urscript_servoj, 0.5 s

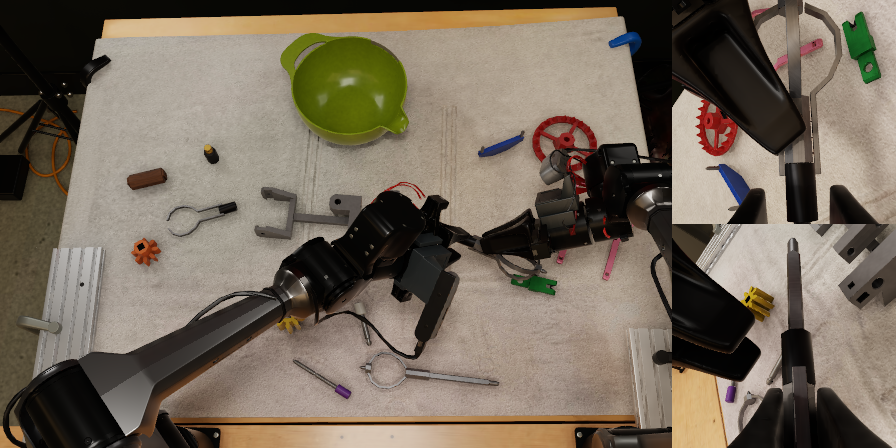R joints 2 91 -52 58 -65 -39, 269 -134 133, -4 91 -41, 63 -30 -72, 14. L joints -49 87 -54 13 11 72, 260 -83 152, 33 -71 -63, -64 32 -70, 26. Camera -33 17 968, 37 6 -93, 0 -100 -7
servoj([0.0430, 1.5877, -0.9080, 1.0130, -1.1361, -0.6883]) # right
rq_move(220) # right
servoj([-0.8612, 1.5231, -0.9464, 0.2208, 0.1970, 1.2543]) # left
rq_move(190) # left

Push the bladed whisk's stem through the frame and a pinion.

rq_move(255) # right
servoj([-0.7314, 1.4625, -0.9112, 0.3869, 0.2552, 1.0573]) # left
rq_move(189) # left
